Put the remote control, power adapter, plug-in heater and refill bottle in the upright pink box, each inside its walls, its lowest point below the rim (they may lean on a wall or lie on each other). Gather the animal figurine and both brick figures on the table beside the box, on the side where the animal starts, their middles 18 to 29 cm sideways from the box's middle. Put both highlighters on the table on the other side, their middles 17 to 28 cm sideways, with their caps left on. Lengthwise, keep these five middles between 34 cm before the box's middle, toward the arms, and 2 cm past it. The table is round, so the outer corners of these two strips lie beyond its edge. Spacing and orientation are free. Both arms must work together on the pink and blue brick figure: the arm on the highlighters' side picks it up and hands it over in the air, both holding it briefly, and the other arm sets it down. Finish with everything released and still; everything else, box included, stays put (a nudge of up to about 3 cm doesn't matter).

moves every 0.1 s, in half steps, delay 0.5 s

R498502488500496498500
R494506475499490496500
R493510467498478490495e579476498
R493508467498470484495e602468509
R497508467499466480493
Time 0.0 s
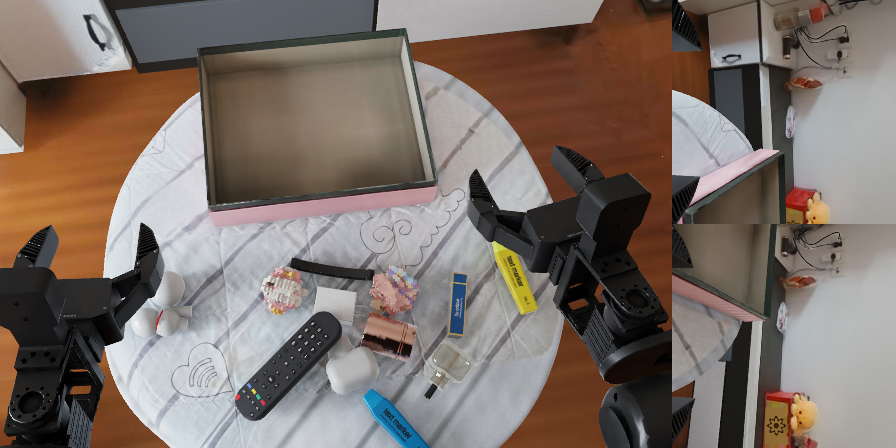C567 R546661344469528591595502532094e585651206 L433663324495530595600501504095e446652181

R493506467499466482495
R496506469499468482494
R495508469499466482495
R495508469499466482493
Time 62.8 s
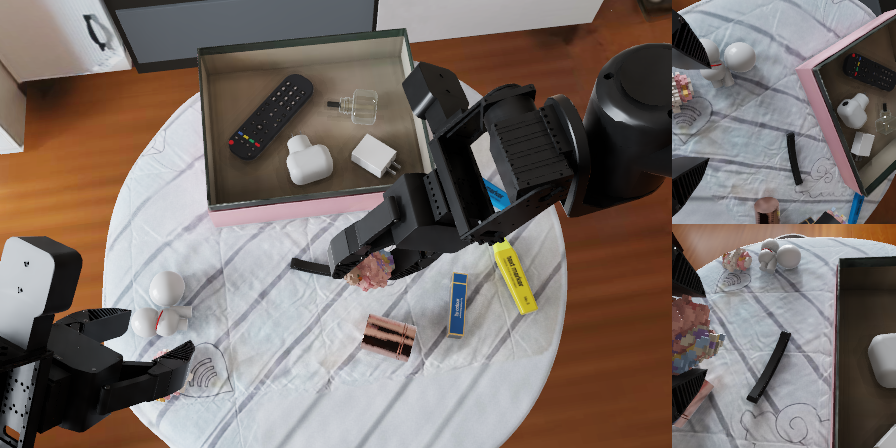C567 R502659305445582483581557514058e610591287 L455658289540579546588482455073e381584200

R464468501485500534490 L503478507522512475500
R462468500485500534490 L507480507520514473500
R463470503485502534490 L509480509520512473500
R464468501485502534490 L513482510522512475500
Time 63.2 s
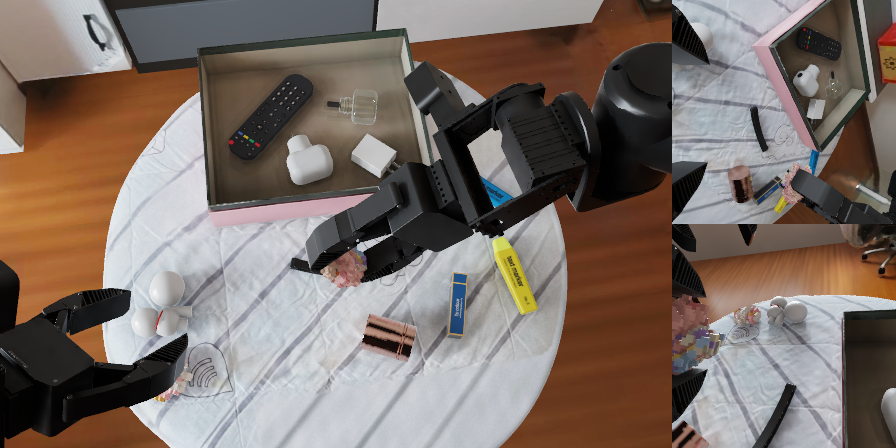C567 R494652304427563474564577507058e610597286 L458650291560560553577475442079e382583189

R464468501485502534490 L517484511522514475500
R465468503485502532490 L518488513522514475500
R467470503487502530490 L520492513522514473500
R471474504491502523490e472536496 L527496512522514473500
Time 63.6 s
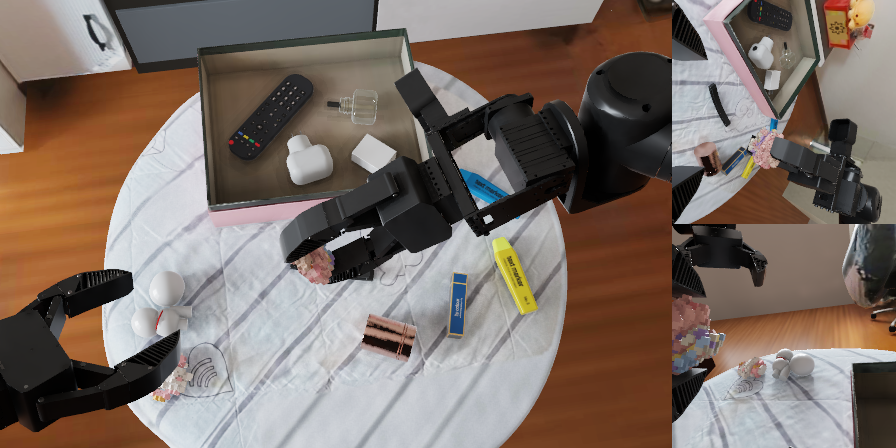C567 R486646302414539468542591496058e607603286 L460643293575536555565472429084e382584189

R475478502493500517490e474530496 L529500512522514475500
R481480503496500512490 L538502518512510486500
R485484506 L541506520503504496500
R491486505 L528500514e506520513
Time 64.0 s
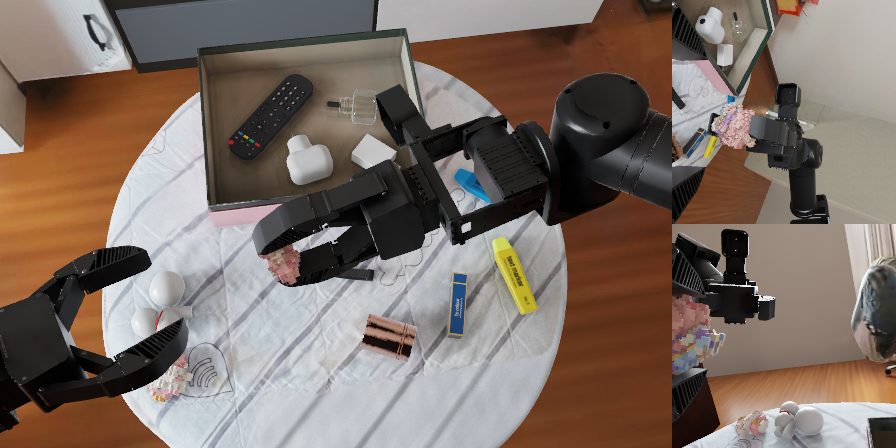C567 R479640301407513465519597485058e601609287 L464637296585510551552475418084e381589199

R495490507 L523500509e505518507
R499492506 L525500510
R499492506 L525500508
R499492506 L519500507
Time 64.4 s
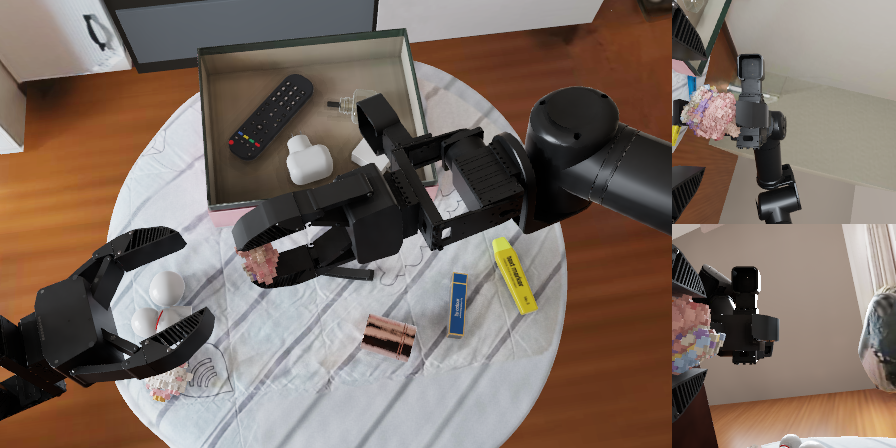C567 R474637300407502465510598481058e597614286 L472636300589492544542479412084e382597213

R499492506 L515500508
R499492506 L515498506
R499492506 L513500506
R499494504 L514500504
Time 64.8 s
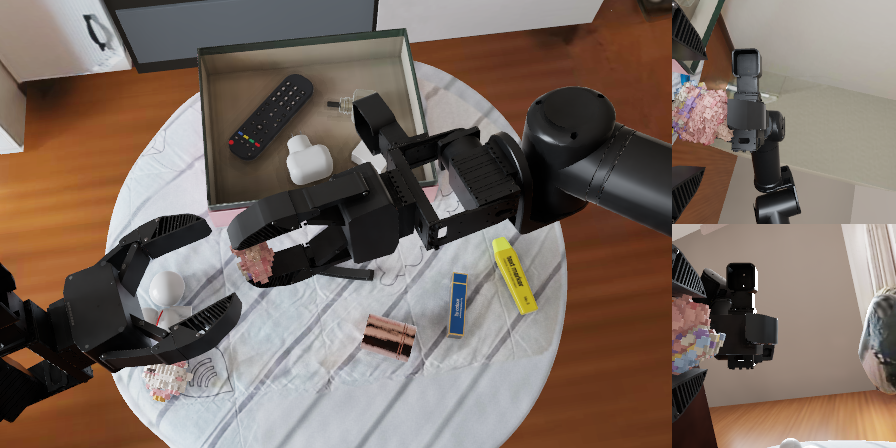C567 R474637300406502465510598480058e596615286 L477635302589492544542479412084e383599216

R499496504 L511500506
L508500503
L504500503500500500460
L502502500500500500460
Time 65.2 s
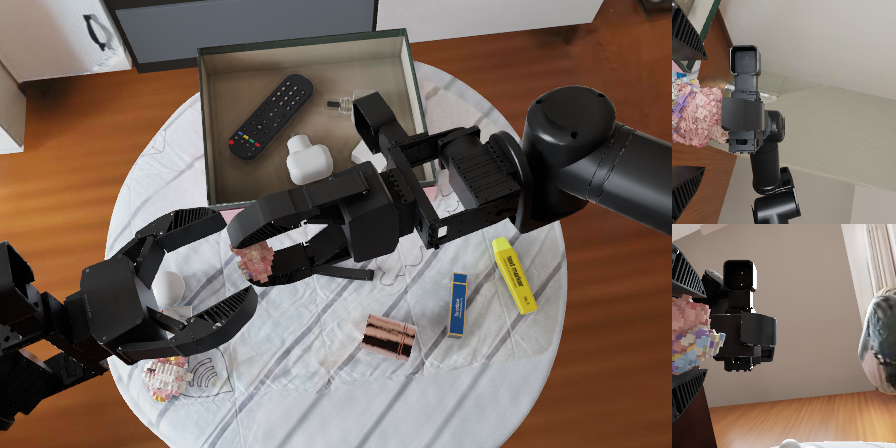C567 R474636301406502465509598481058e596614286 L480635304589492544542479412084e384600218

L500502500500500500460
L500502498500500500460
L503500496500502500460
L503500496500502500460
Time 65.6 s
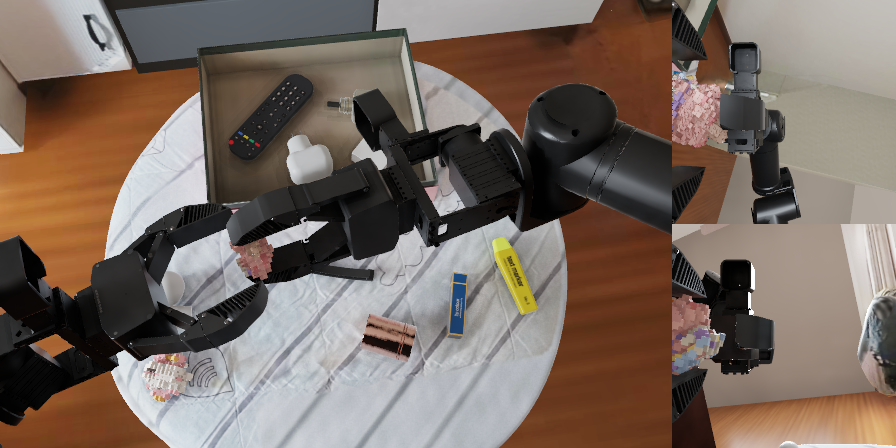C567 R474636301406502465509598481058e596614287 L482635305589492544541479411082e385601220

L501500496500502500460
hold
L503500496
L503500496
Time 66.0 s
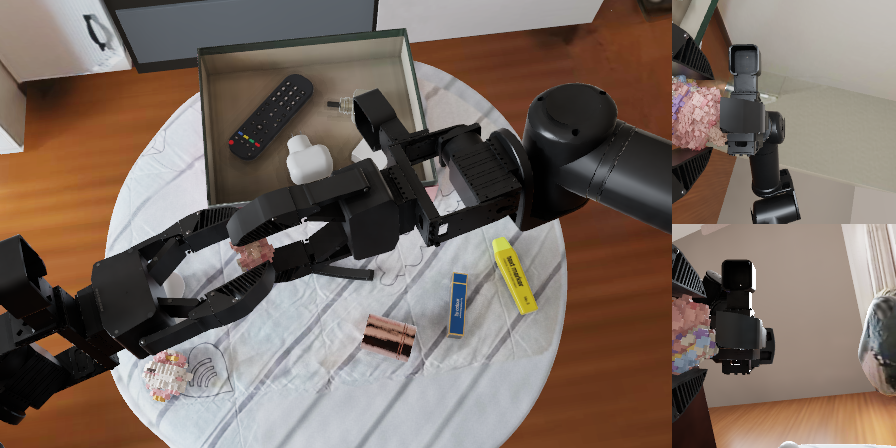C567 R474636301406502465509598481058e596614287 L482635305589492544542479412057e385601220

L503502496
L503502496
L503502496
L503500496
L503500496
L503502496
L503502496
L503500496
L503500494
L503500494
R500500498500500500522 L503500496
R500500498500500500522 L503500496
R500500498500500500519 L503502496
R503502496500500500509 L500502498
R503502496
R503502494
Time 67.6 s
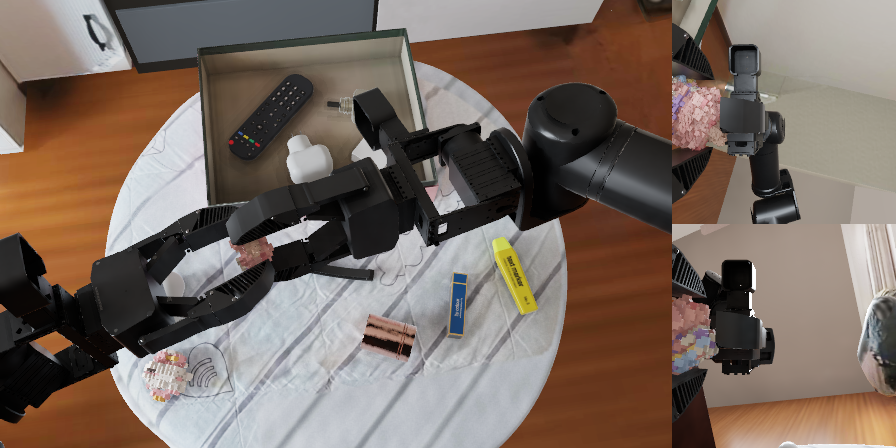C567 R474636301406502465509598481058e596614287 L482635306589492544542479412057e385601220

R501502494
R501502494
R514502498 L491504495
R526500504 L481504493
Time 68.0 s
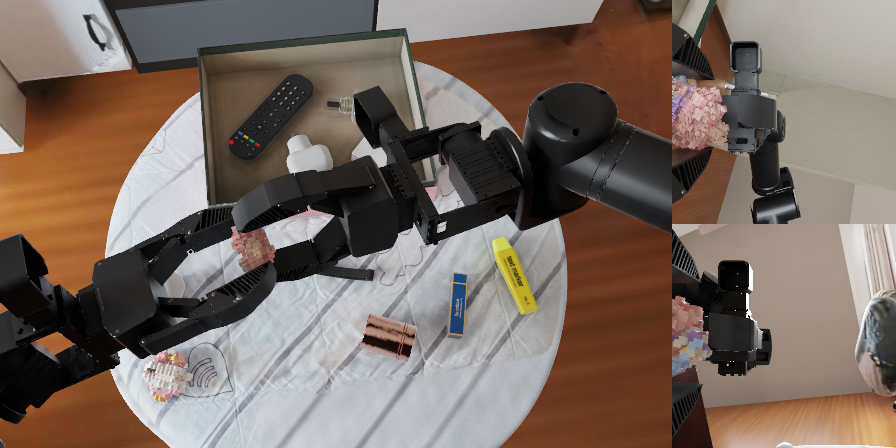C567 R473635302406502466509598481079e597614287 L482635305590492544541479411057e385601220

R545502513 L460516496497498504490
R558500519 L447524502495496507490
R564502522 L448532510487494520490
R562502521502500498500 L455532518481494530490
R560506521515498492500 L460522524481494532490
R559508523526500486500 L466522527481492532490
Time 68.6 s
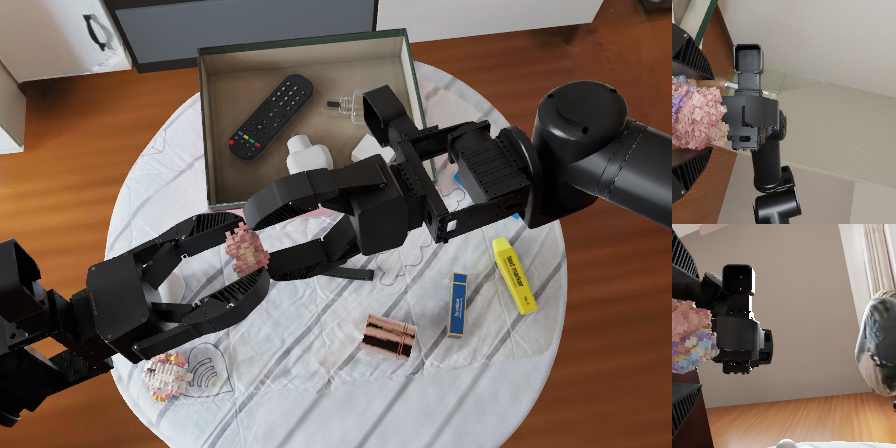C567 R477635303406502466509598481079e598614286 L480635304590492543541479411057e384600218

R555504522533500485500 L468520528483492530490
R554508518535498485500 L470520528483494530490
R552506518535498485500 L469524530481494532490
R552508520535498485500 L471522530481494532490
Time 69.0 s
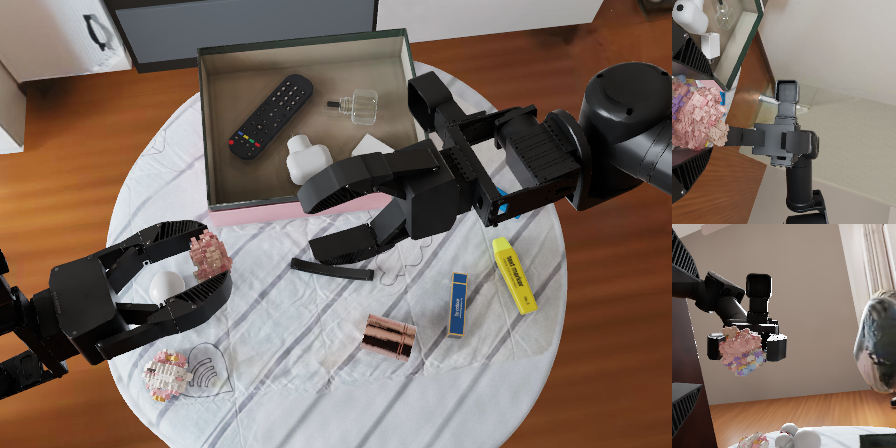C567 R489636307406504466510598484079e603611285 L470643305588511546547476415057e382595213

R552508520535498483500 L475522531481496532490
R552508518533500483500 L475522531483496530490
R552510518535500483500 L471522534483494532490
R552512516535498483500 L469526532481492532490
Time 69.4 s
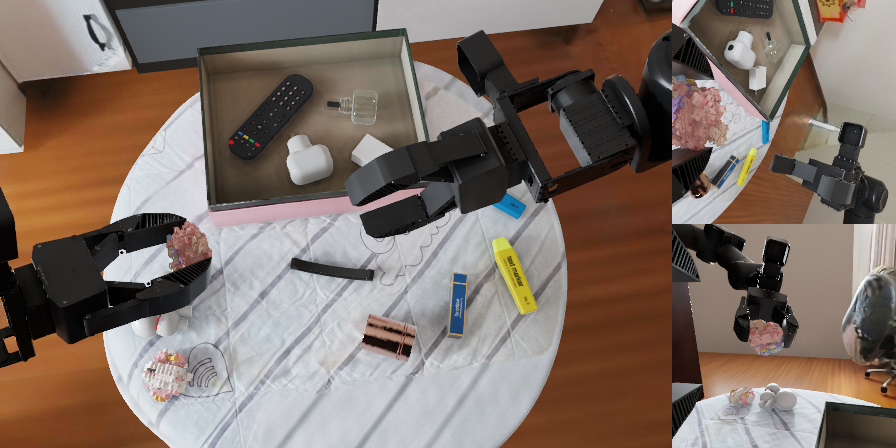C567 R500638313408523469522597507079e610605283 L464650310580538546557475422057e381590212

R550508518535498485500e530490474 L471522532481494532490e517500563
R552508518535498485500e531492470 L469526532481494532490e520502568
R552512516533498485500 L473526532481494530490
R550512516533498483500 L471530530481494532490
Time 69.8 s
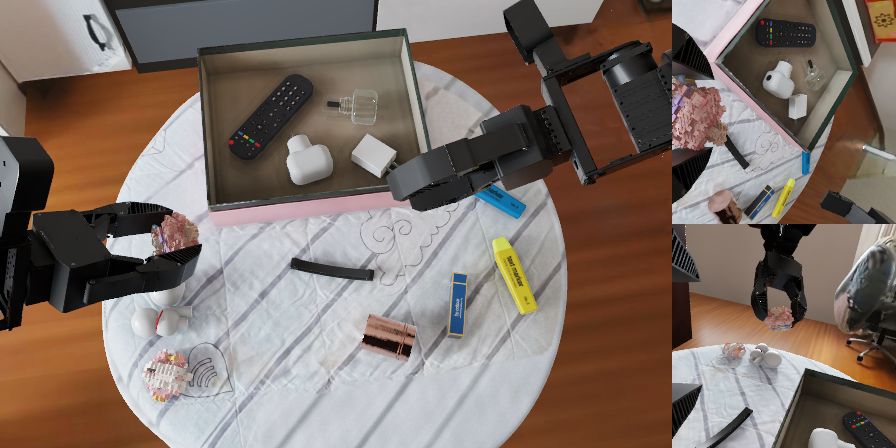C567 R511641318412541478534589531079e617599279 L458657315567562541565477427057e382588219

R550514516533498483500 L471528532481494532490
R550512516533498483500 L472532528479494531490
R553514514533500483500 L472534526479494531490
R551514514533500483500 L474536522481494532490
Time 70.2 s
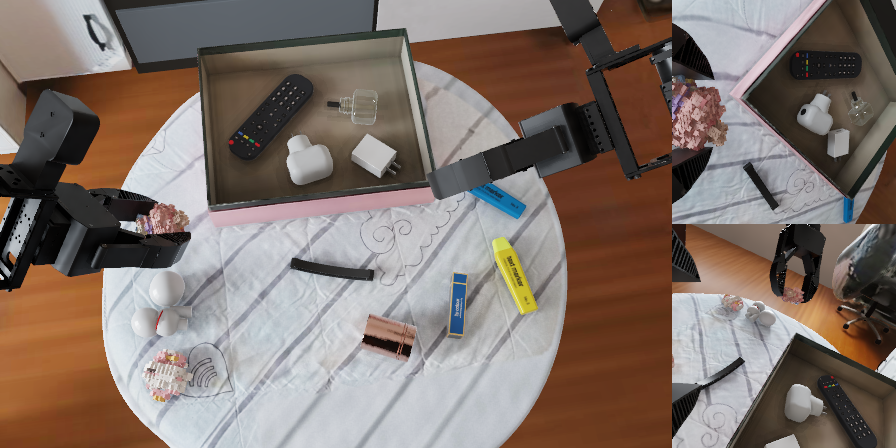C567 R522643323418556490543573553079e624596274 L452664320549581532573483433057e386587232

R553518512533498483500 L477540521481492532490
R551516514533498483500 L479542517482494528490
R551518512531498482500 L484540514489496517490
R549518511529498482500 L486538510495496507490
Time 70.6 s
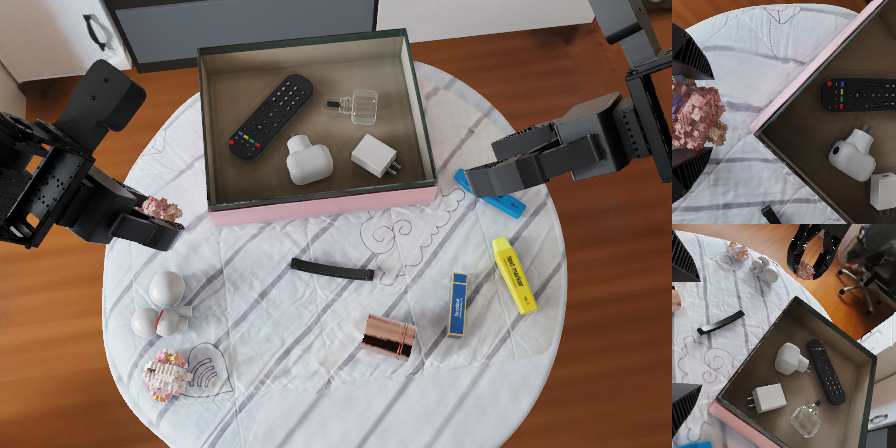C567 R533645329425566507551551569079e630592267 L446671325528594520578490438057e395586249

R544520506524500485500 L489536504
R538518506522500487500 L495532503
R532518501514498490500 L498524502
R528516502507500495500 L500518500e505496505
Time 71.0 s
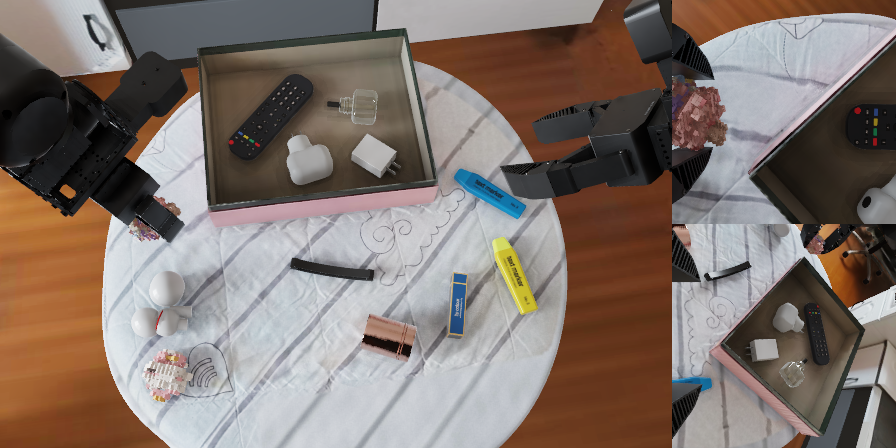C567 R544647334434571525556525579079e636588258 L442679329508599509581499442057e407586262

R524514502 L500510500500500500518e503490505
R520514499500500498500 L496504501500500502518
R512510498 L496502499500500502516
R507510495 L498498502500500500507
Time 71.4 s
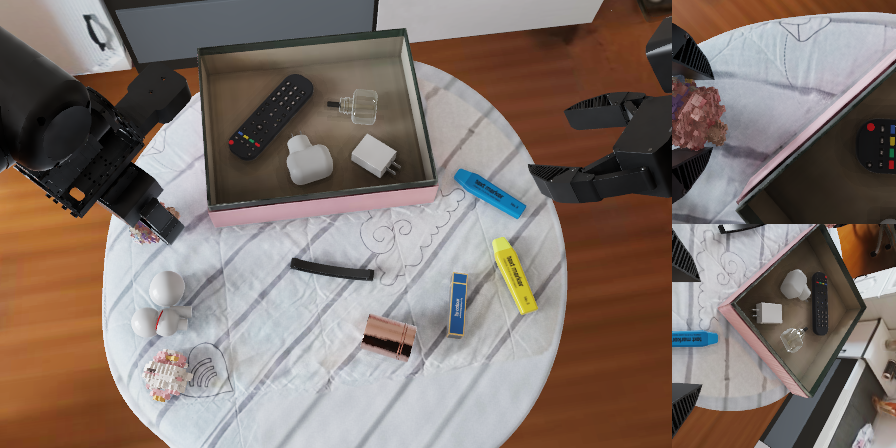C567 R552649338441570539557503582079e639584252 L441686330505600507582500443057e410589265

R503508494 L498488502
R505508495 L498478502
R503506496 L500454502
R503506496 L500438502
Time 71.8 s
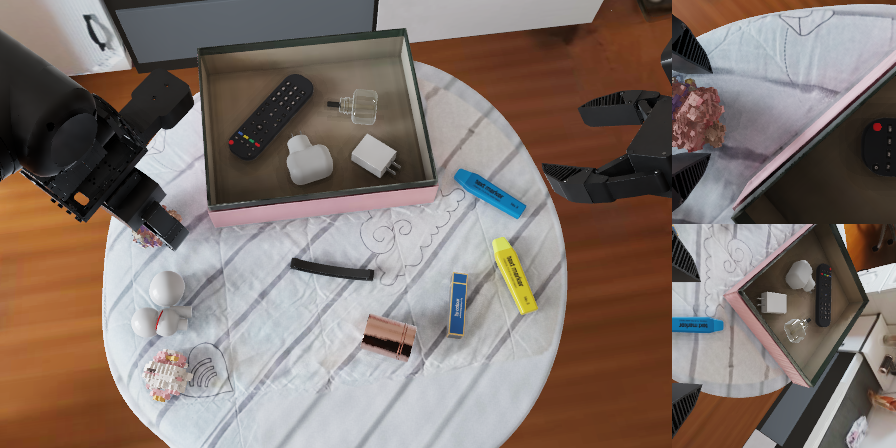C567 R556650339441570541557500582079e640582249 L441688330505600507582499443069e411588265

R502506498 L499438506
R502506498 L497460506
R501504496 L497468504e500468500
R501504496 L500470500e500464500
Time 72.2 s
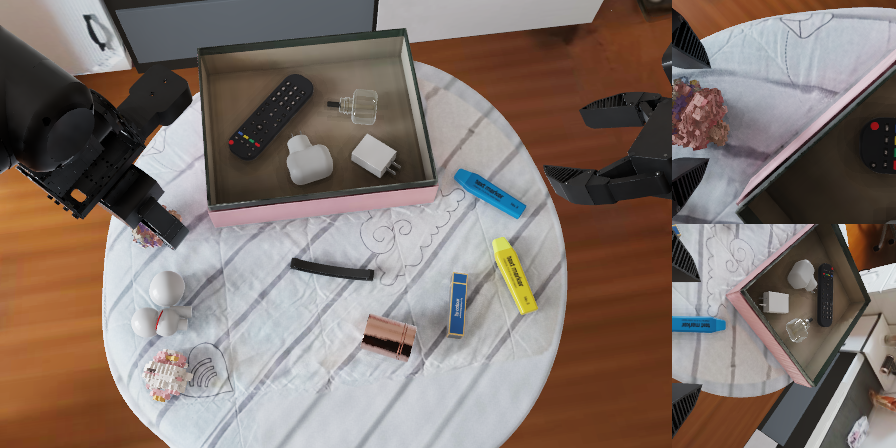C567 R557650339441570541557500582079e640582249 L441685329506600506582499443073e411586265

R501504496 L497468504
R501504496 L499476504
R499504496 L498482502
R501504496 L500484500
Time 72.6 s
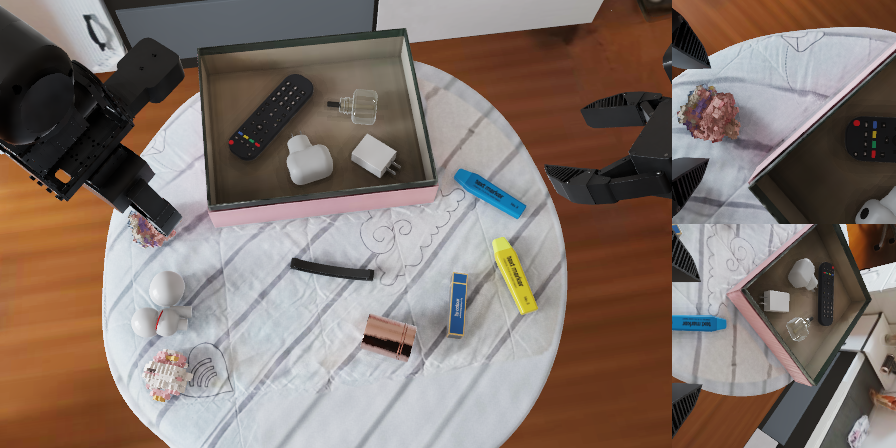C567 R557650339442570541557500582079e640582249 L441675330506600506582499443073e410581265

R501504496 L502482500
R499504496 L500482502e504472499
R499504496 L500484502e504470499
R500504498 L496490501
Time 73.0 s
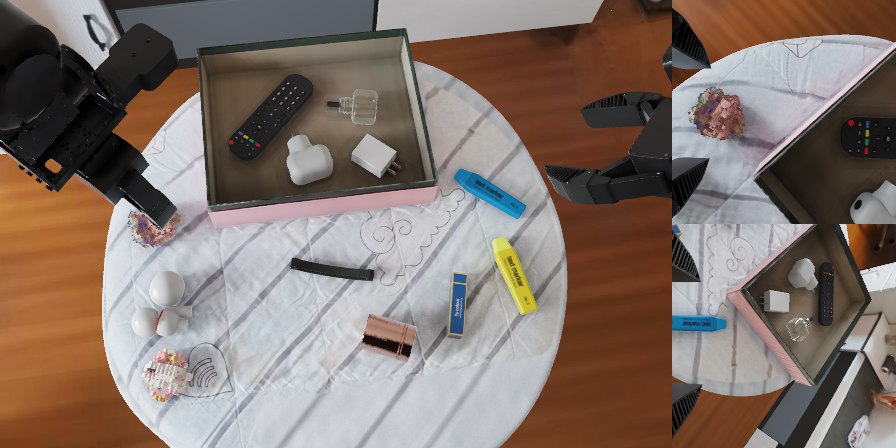C567 R557650339442570541557500582079e640582249 L440670330505600507582499443073e410576265

R500502498 L500496500
hold
hold
R500502498
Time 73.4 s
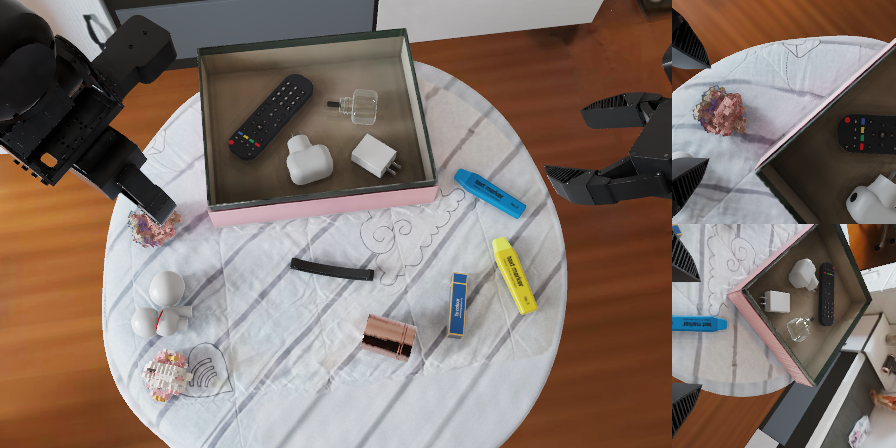C567 R557651339442570541557500582079e640582249 L441668330506600507582499443073e410574264

hold
hold
hold
hold
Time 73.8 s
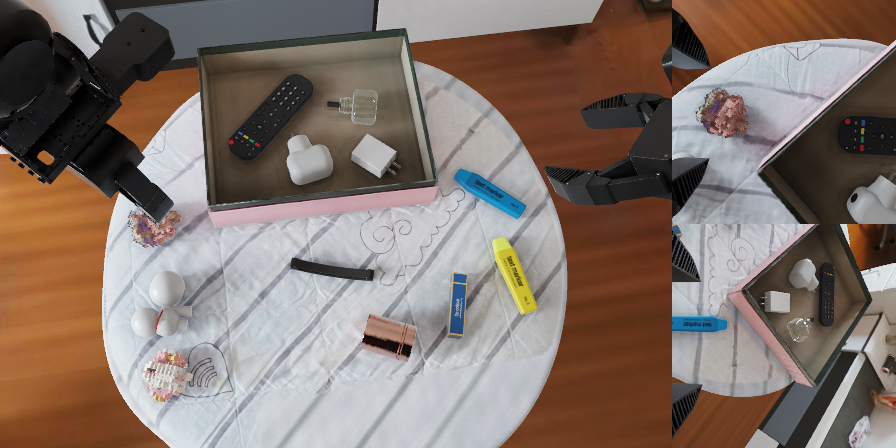C567 R557651339442570541557500582079e640582249 L440667330506600507582499443073e410572264

hold
hold
hold
hold
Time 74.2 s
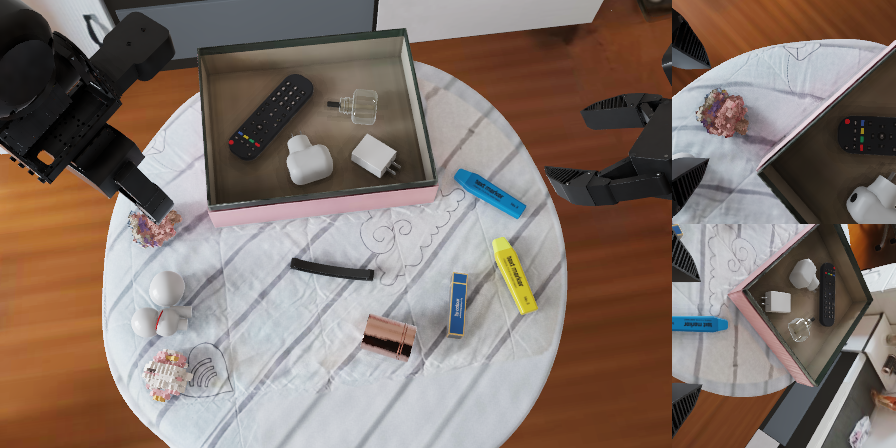C567 R557651339442570541557500582079e640582249 L441667330506600507582499443073e410572264

hold
hold
hold
hold
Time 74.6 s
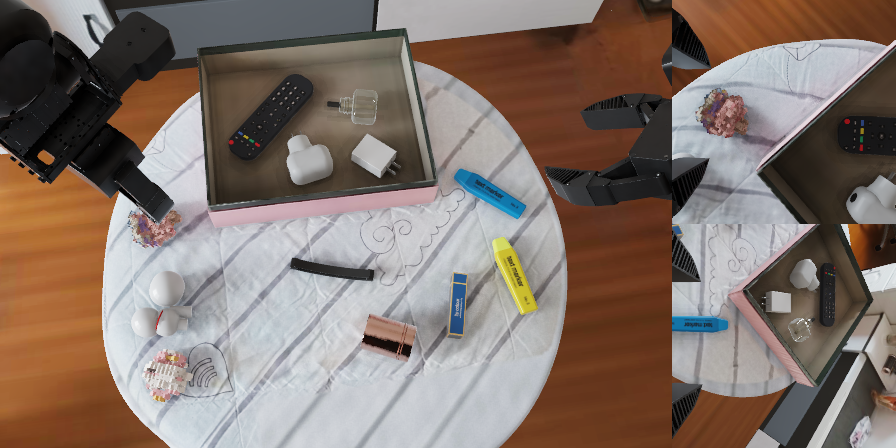C567 R557651339442570541557500582079e640582249 L441667330505600507582499443073e410572264

done
